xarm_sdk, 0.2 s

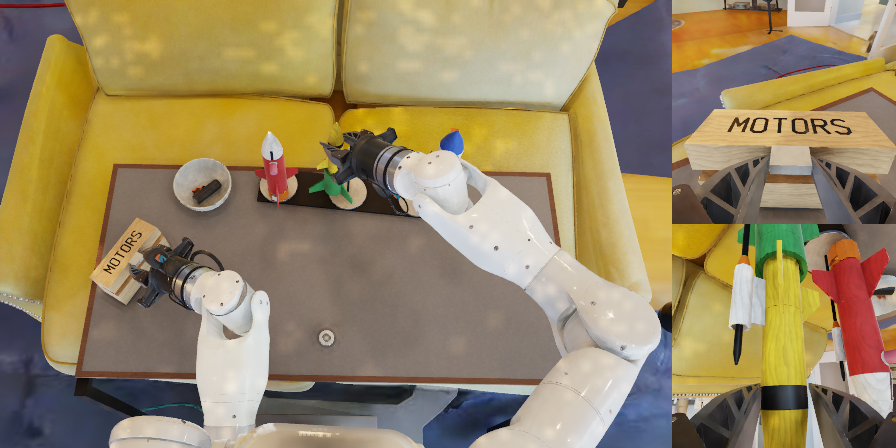R 612 18 446, 59 61 -53, -71 70 2, 30. L 400 388 306, 41 77 -49, 88 -47 0, 26. Camera -14 3 1459, 41 0 -91, 5 -100 2
right.set_servo_cartesian([612.2, 17.9, 446.1, 178.1, 57.7, -136.3])
right.set_gripper_position(316)
left.set_servo_cartesian([399.7, 387.9, 305.6, -180.0, -60.9, 62.2])
left.set_gripper_position(275)

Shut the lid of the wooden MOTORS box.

right.set_servo_cartesian([612.2, 17.9, 446.0, 178.1, 57.8, -136.2])
right.set_gripper_position(0)
left.set_servo_cartesian([397.9, 384.2, 296.9, -179.2, -60.5, 61.2])
left.set_gripper_position(251)
